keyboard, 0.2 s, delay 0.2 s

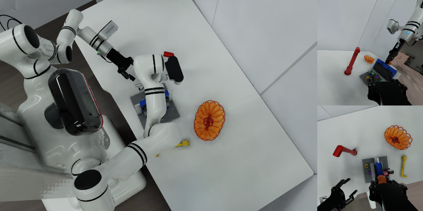R -28 1182 366, 0 100 1, 29 0 -96, 32. L -106 1221 479, 77 29 -57, -43 -42 -80, 55. Camera 1347, -1 96 27, 100 1 0

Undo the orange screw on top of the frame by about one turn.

R> r1 w1 q21 x4
